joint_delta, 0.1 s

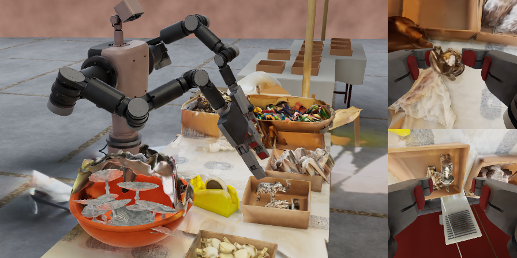R joints -28 97 -140 62 28 -77 47, 676 -167 145, 52 24 -82, -8 97 23, 106. L joints 157 -93 -98 -60 26 -29 146, 569 272 81, 46 7 -89, 14 -99 -1, 23. Camera 951 -1677 846, -32 88 -34, 94 34 0

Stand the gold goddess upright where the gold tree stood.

L498506496499499500503479
